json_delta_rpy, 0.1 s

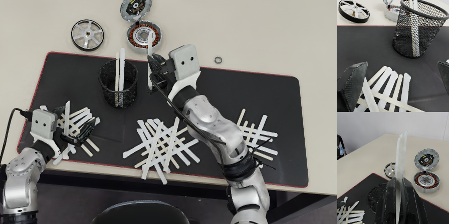R 409 -47 217, 88 47 -10, 46 -88 -13, 7. L 364 128 65, 77 -58 -26, -54 -82 22, 82. Camera 0 1 861, 41 -9 -91, -10 -99 6

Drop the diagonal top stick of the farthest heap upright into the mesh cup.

{"right": {"position": {"x": 8.8, "y": 12.6, "z": -1.2}, "rotation": {"roll": 0.3, "pitch": -0.7, "yaw": 0.0}, "grip": 0.03}}
